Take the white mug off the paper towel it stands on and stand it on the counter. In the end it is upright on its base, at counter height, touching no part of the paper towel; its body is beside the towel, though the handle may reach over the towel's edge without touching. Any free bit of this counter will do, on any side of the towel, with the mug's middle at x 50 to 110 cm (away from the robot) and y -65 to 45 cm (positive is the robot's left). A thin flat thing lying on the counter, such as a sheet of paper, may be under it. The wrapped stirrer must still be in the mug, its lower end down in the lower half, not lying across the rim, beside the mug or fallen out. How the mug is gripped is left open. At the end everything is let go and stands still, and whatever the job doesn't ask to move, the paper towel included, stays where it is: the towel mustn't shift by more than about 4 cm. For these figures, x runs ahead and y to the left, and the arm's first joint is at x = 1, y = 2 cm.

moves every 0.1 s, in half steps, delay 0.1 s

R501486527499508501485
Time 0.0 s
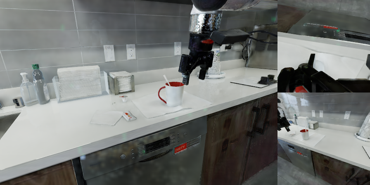C518 R547537377495599514416503445088e597431266

R503474552500518503485
R504470560498518504488
R503468577497524503483
R504470586494526503486
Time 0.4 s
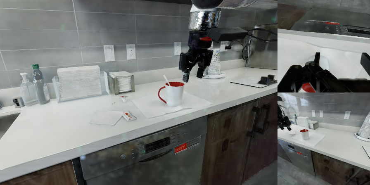C518 R548534382494599516414503450073e596430269

R503470596493530504485
R500478574491524503491
R499486578491524505485
R499490583491526505485
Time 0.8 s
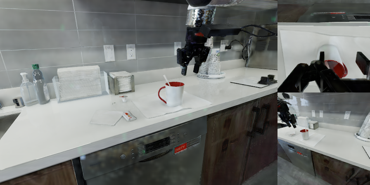C518 R549530394495599516408502460057e592430276

R500488588491528505488
R499490575491524505500
R498496568493522504500
R497500558493520504500
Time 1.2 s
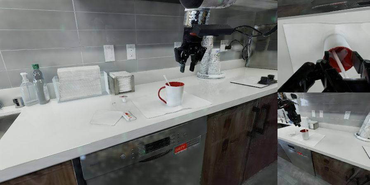C518 R549529405494599516405499470043e589430285

R498500551493518504500
R497500544493516504500
R497498538493514504500
R498498532494512503500
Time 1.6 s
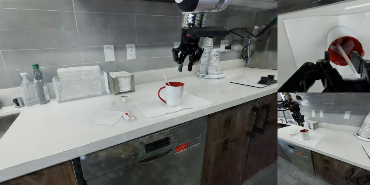C518 R549530412494599516403498477043e587431292

R498498527494510503500
R498496524494510503500
R499496523494510503500
R499496523494510503500
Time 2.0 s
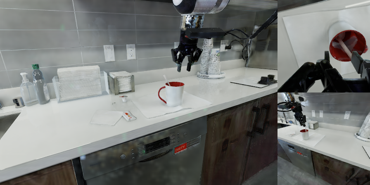C518 R549531415494599516402497480043e586431295

R499496517494508503500
R498496510494506503500
R497494506494506503500
R497494503494506503500
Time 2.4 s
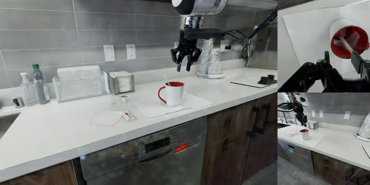C518 R549531418494599515402497482043e585432297

R499492501494504503500
R499492501494504503500
R500494503
R500496503
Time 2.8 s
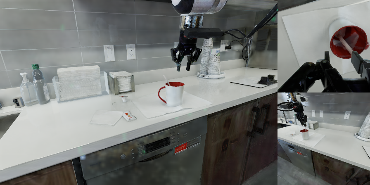C518 R549530417494599514401496483043e585432298

hold
hold
hold
hold
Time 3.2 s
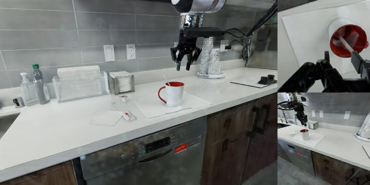C518 R549530418493599513401495484043e585432298

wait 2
R504530499500504500500
R508560500500510500500
R508560500501510499500
R508576506501510499496
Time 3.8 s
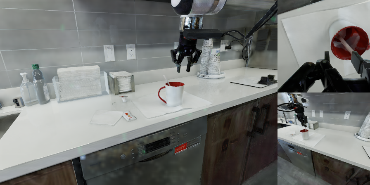C518 R550533418494599511401495487043e585433300

R504586510504510499500
R504584513507510499500
R501582513507506499500
R501578513507504499500
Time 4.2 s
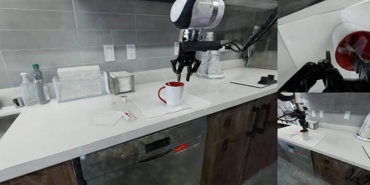C518 R550545418495599511400496492039e583434305

R501552510507502499461
R501530507506500500461
R501512504506500500464
R500500503506498500474
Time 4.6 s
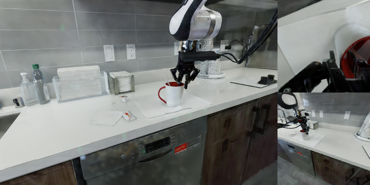C518 R550553419495599510400496494022e582436309

R500498503507498499483
R500498503507498499493
R501498501506498500494
R501498499506498500494
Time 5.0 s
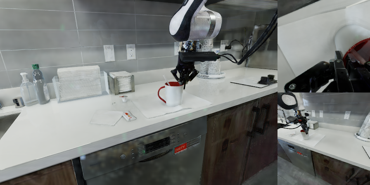C518 R550553420495599511400496494007e582436309

R501498499504498499494
R502498496
R502500496
R502500496
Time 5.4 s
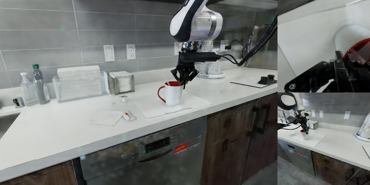C518 R550553420495599514400496493007e582436308

hold
R503484497
R503470497
R503444497
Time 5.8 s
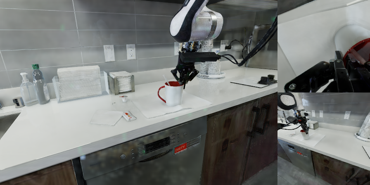C518 R550553420495599514400496492007e582436308

R500418497
R500424497
R499440499
R500462500
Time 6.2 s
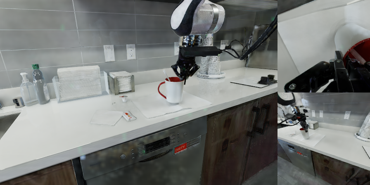C518 R550546420495599515400497492007e583434305

R500478500
R500486503494504500494
R500486503494504500494
R498486504
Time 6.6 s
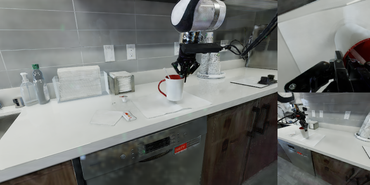C518 R550544419495599515400497492006e583434303

R498488507
R498492507
R498498504
R500502503
